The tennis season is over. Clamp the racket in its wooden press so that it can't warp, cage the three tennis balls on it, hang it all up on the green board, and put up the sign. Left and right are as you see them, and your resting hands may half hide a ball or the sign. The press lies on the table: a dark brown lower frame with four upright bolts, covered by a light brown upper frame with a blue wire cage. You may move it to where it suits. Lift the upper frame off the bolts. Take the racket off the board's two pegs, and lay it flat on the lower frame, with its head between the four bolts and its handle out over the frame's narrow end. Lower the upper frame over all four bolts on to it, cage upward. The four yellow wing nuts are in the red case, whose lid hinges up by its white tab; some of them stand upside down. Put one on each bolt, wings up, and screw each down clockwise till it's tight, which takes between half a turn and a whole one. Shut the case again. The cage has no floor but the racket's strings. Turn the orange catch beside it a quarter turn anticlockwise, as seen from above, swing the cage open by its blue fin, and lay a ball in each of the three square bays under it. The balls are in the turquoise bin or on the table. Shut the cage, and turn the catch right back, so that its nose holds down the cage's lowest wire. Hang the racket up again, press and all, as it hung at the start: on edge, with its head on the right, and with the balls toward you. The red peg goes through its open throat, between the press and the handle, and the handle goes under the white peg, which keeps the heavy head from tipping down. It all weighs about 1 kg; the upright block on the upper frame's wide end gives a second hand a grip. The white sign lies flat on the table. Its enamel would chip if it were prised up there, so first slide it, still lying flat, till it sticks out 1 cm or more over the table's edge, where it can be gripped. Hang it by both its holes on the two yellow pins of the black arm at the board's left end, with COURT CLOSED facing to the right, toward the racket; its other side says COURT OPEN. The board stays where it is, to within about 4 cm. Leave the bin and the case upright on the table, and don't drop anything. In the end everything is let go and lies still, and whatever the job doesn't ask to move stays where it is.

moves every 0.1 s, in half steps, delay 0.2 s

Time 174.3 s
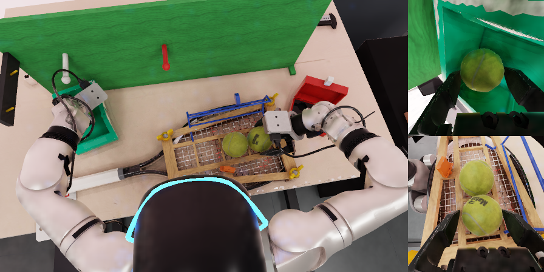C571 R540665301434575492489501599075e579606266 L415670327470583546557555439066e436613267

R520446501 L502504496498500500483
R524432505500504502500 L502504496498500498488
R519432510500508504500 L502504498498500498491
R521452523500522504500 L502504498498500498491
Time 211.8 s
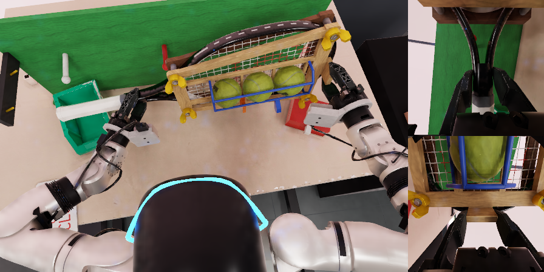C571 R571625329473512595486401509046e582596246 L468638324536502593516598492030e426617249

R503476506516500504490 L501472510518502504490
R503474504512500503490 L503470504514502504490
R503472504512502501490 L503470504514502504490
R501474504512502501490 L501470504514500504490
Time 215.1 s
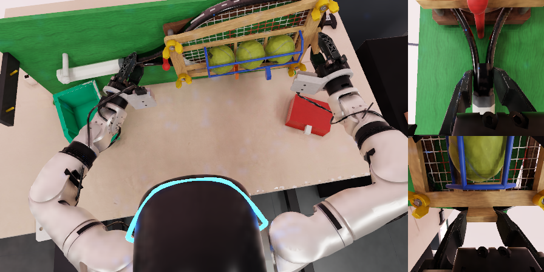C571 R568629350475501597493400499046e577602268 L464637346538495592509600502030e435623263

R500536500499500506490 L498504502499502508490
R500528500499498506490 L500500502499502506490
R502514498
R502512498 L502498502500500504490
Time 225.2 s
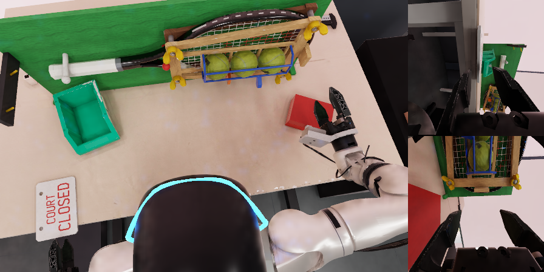C571 R577643324475499597502400499070e582603259 L413676239467514593494401512034e455638197

L504506482492500499500
L504504484492500499500
L504502484494500499500
L504502484
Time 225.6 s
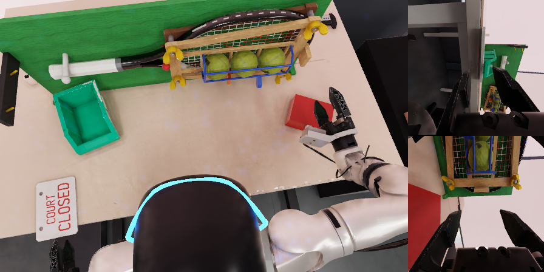C571 R577643324475499597502400499070e582603259 L413677239467515593494401514034e455638197

L504502486
L501502490
L501500492
hold
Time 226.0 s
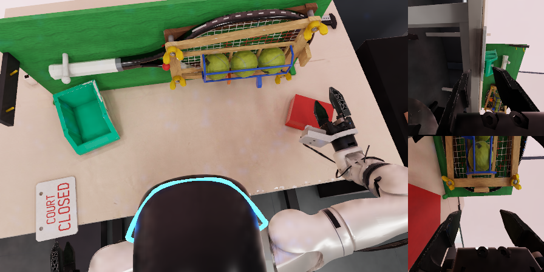C571 R577643324475499597502400499070e582603259 L414677238467516593494401515034e455637197

hold
hold
hold
L495498511510500503500
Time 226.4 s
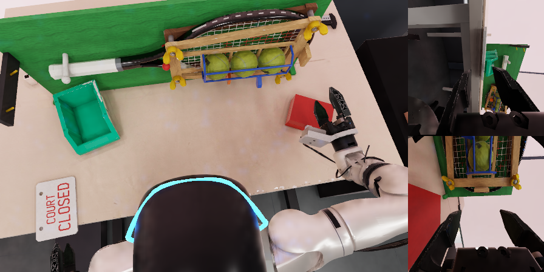C571 R577643324475499597502400499070e582603259 L414677237467517593494401515034e454638197

L491498525517502506500
L490500533519502508500
L492504529513502506500
L493504527507502505500
L492504529
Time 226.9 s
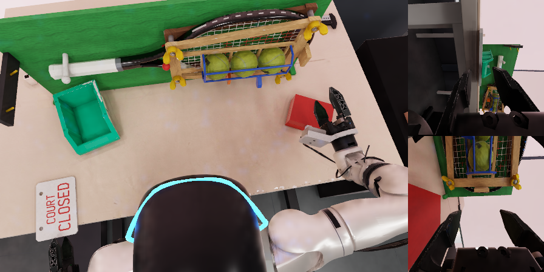C571 R577643324475499597502400499070e582603259 L412676242466505594498400504034e452640200

L495504524
L496502520
L496498514
L499496510
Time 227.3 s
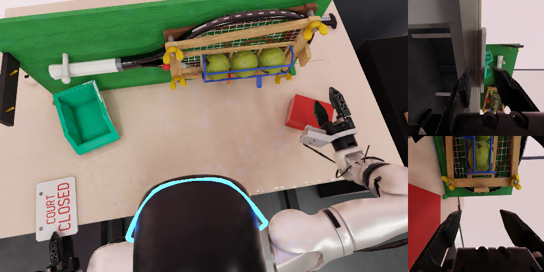C571 R577643324475499597502400499070e582603259 L411677245467504594499400504034e451641202

L499496508504500500466
L499498506504500500466
L500500504504500500481
L500504504
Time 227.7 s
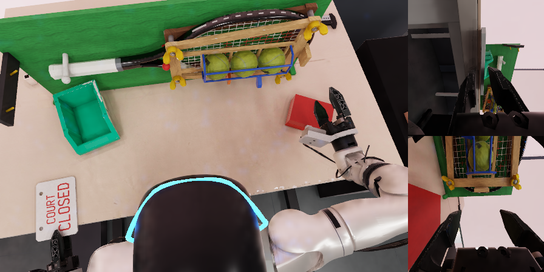C571 R577643324475499597502400499070e582603259 L411676246467503594499400503005e451642203

L501504504
L502502502
L504490502
L502476502
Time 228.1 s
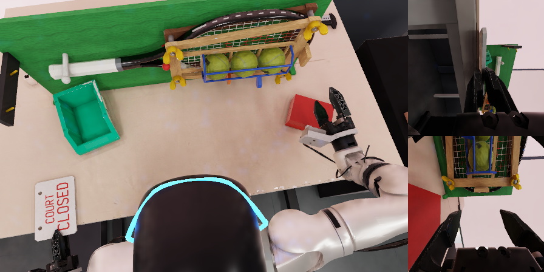C571 R577643324475499597502400499070e582603259 L410676246467502594500400502005e451642202

L500466500
L498458500
L488442517506500517496
L478432531504504535496
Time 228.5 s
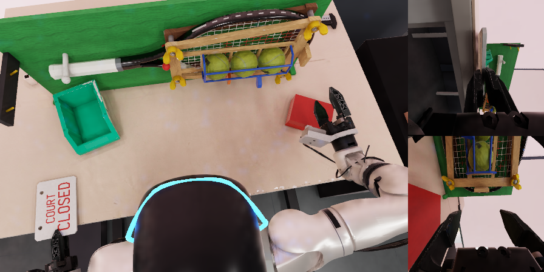C571 R577643324475499597502400499070e582603259 L411673246469506595499400506005e453640200

L477422535502504547496
L484416532502504549496e515500494
L494404530502504551496e521500491
L503400527499506552496
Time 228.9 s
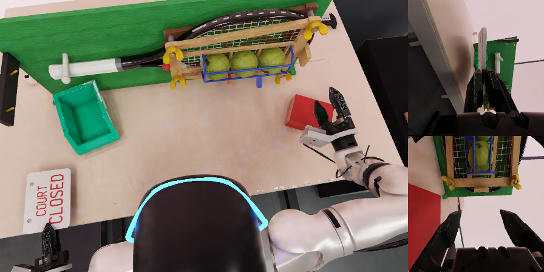C571 R577643324475499597502400499070e582603259 L409662252471500596523403506005e456639197

L513394524497506552496
L521394525498506550496
L529396530500506550496
L530398534502506551496
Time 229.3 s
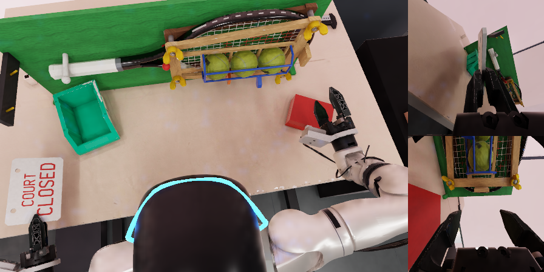C571 R577643324475499597502400499070e582603259 L411649256475497597546412509005e459638195

L529412542500504550496
L526422548500502550496
L521440557498500550496e491524521
L514454564498500550496e480532532
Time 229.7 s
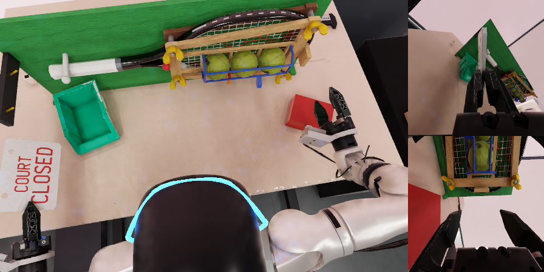C571 R577643324475499597502400499070e582603259 L416634265480493598572431510005e460638196

L507468573497500552496
L500480577495498552496
L499490552498500534496
L495498552498500530496
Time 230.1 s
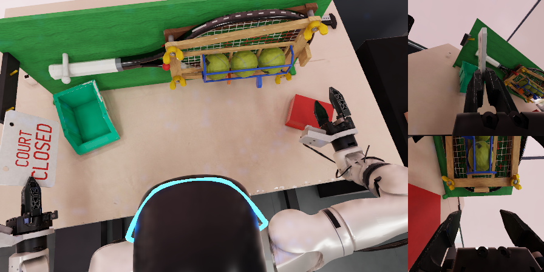C571 R577643324475499597502400499070e582603259 L417630276482490598587452511005e456642201

L492502562500500534496
L493500558500500532496
L489508559498498532496
L486510563500498532496
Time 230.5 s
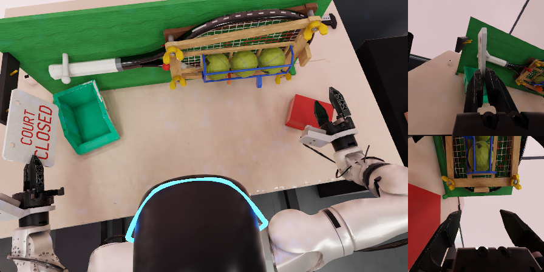C571 R577643324475499597502400499070e582603259 L416631286484489598594468512005e451646208

L486508567500500532496
L489510555500500528496
L492506545501502524496
L494502535502502518496
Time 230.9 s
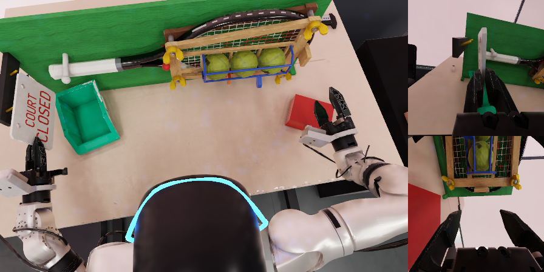C571 R577643324475499597502400499070e582603259 L413634296484489598598484514005e447648216

L496498530502502516496
L499494526502502514496
L501490524504502513496
L501488522505502511496
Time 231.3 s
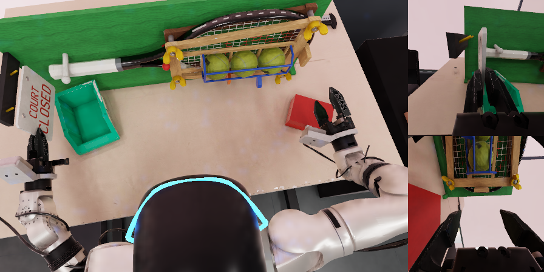C571 R577643324475499597502400499070e582603259 L411637301484490598599492515005e445649221

L501488520505502511496
L501488520505504511496
L502486518505504511496
L504484513507504509496
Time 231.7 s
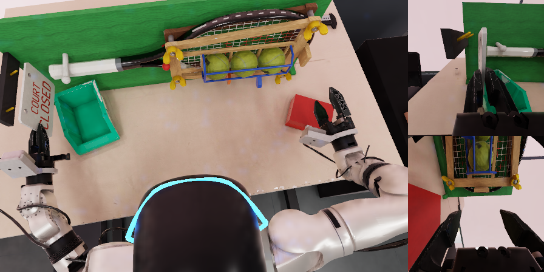C571 R577643324475499597502400499070e582603259 L410638304484490598599496516005e445649223

L507482509507504507496
L507480507507504505496
L507480507506504503496
L507480507506502503496
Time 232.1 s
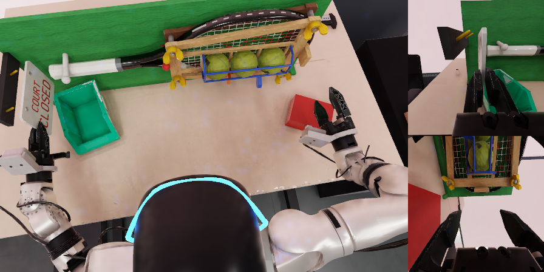C571 R577643324475499597502400499070e582603259 L410638305485489598599499515005e444649224

L507480507506502503496
L505482505506502503496
L504490502
L502494500
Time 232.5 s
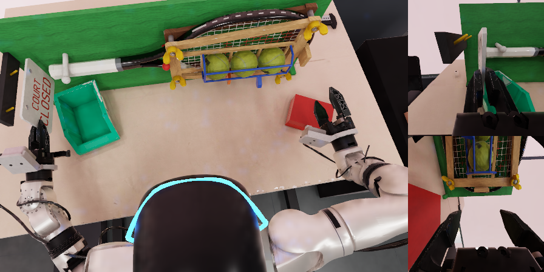C571 R577643324475499597502400499070e582603259 L410637306486488598599499514005e444649225

L500494500
hold
hold
hold
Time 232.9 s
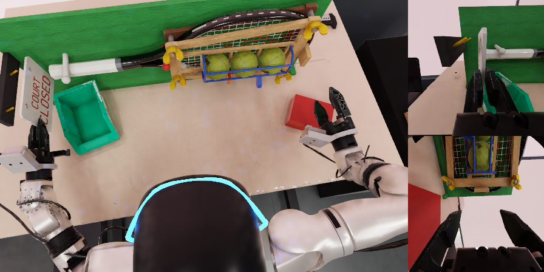C571 R577643324475499597502400499070e582603259 L410636306486487598599500514005e444649225

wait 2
L488498499
L474496495
L472498495
L476500495
L488502499
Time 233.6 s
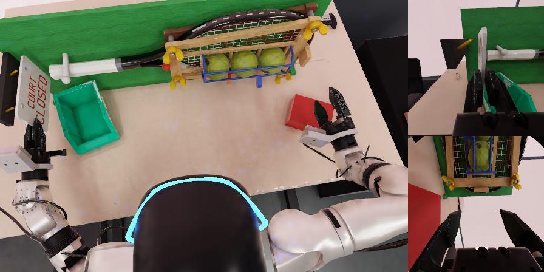C571 R577643324475499597502400499070e582603259 L408635305486487598599500514005e443648226

L494500499
L492500497
L486500496
L480504496
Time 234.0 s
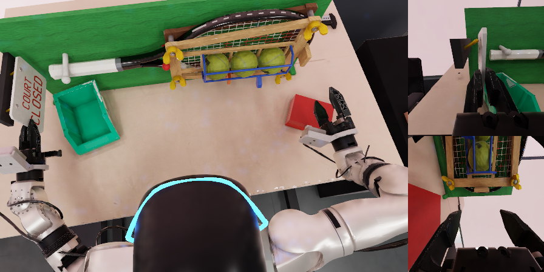C571 R577643324475499597502400499070e582603259 L406635305486487598599500514005e442648226

L480506498
L484506498
L486506498
L486508496
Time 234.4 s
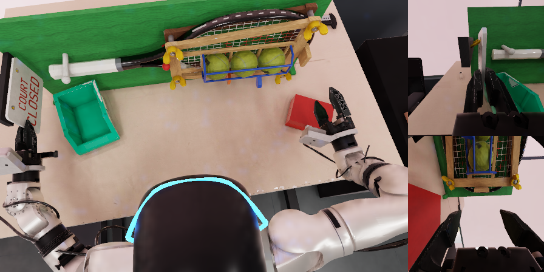C571 R577643324475499597502400499070e582603259 L403636305486487598599499514005e441647227

L486506496
L488506497
L490506499
L492504499
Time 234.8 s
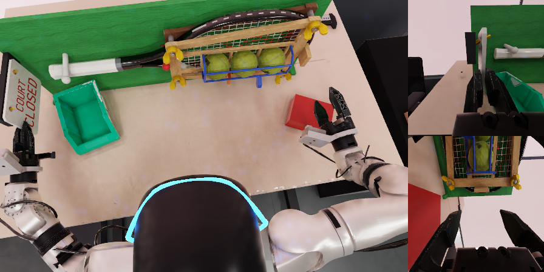C571 R577643324475499597502400499070e582603259 L402637304486487598599499514005e441647228

L494502499
hold
hold
hold
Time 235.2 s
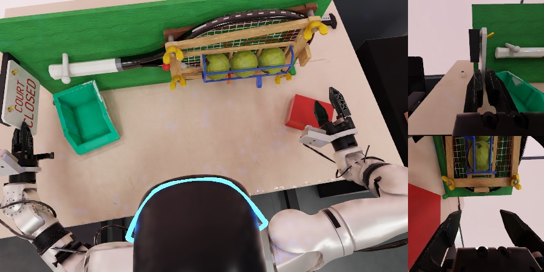C571 R577643324475499597502400499070e582603259 L401638304486487598599499514005e440647228

L500500500498500502520
L500500500498500500520
L500502500498500500514
L500506500
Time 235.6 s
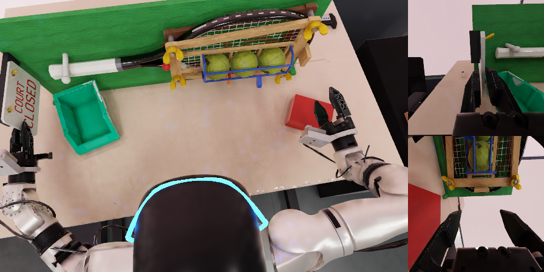C571 R577643324475499597502400499070e582603259 L401637304486486598599500514022e440646228

L500504498
L500504498
hold
L502504484
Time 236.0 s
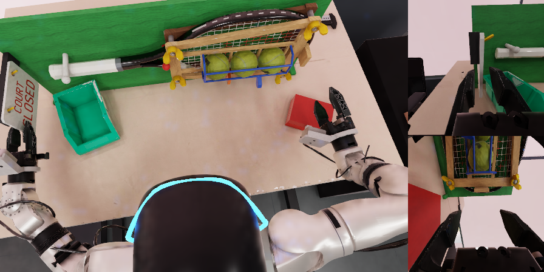C571 R577643324475499597502400499070e582603259 L401637304486487598599500514023e440646228

L504506470
L507504461
L507500461
L507498459
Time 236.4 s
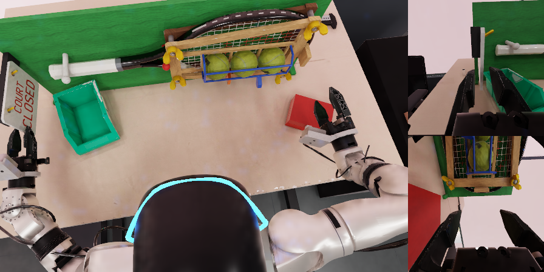C571 R577643324475499597502400499070e582603259 L401639300486489598599500515023e441647225

L507498461
L506498465
L505496478
L502498480
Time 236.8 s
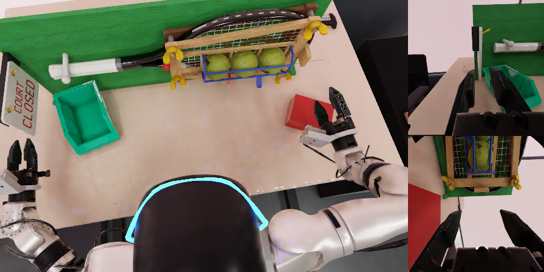C571 R577643324475499597502400499070e582603259 L402639293486488598599500514023e444647219

L502500480
L503502478
L502500480
L502500480
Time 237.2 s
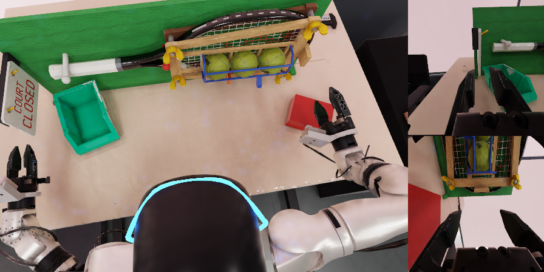C571 R577643324475499597502400499070e582603259 L403639290486488598599500514023e445647217

L502500480
L502502484
L501500490
L499500494
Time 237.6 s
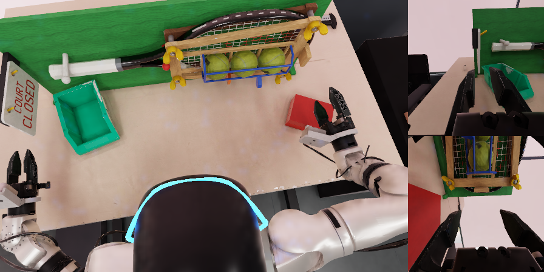C571 R577643324475499597502400499070e582603259 L403640288486487598599500514023e446647215

L499500496
L499502496
L499502496
L499502496
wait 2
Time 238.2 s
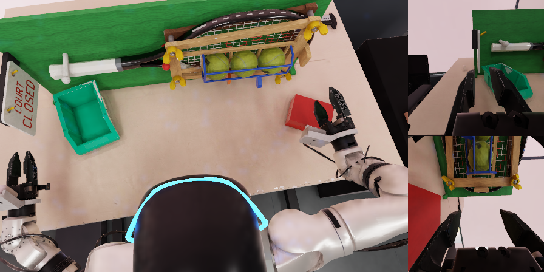C571 R577643324475499597502400499070e582603259 L403639287486487598599500514023e446647215

hold
hold
hold
hold
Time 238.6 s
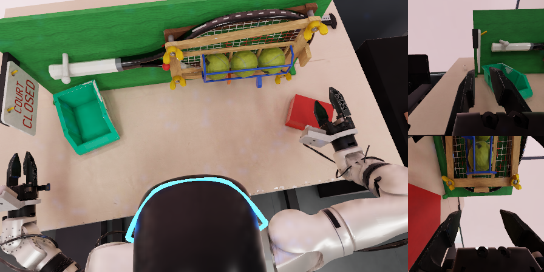C571 R577643324475499597502400499070e582603259 L403640287486487598599500514023e446647215

hold
hold
hold
hold
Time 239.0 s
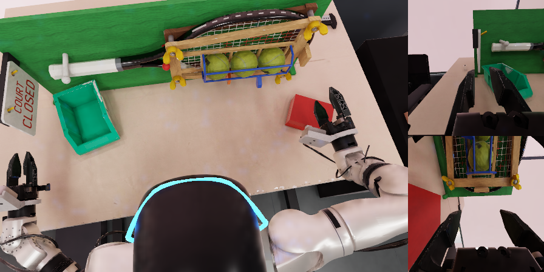C571 R577643324475499597502400499070e582603259 L403640287486487598599500514023e446647215

hold
hold
hold
hold
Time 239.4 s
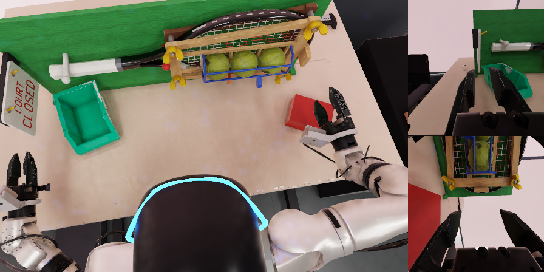C571 R577643324475499597502400499070e582603259 L403640287486487598599500514023e446647215

done
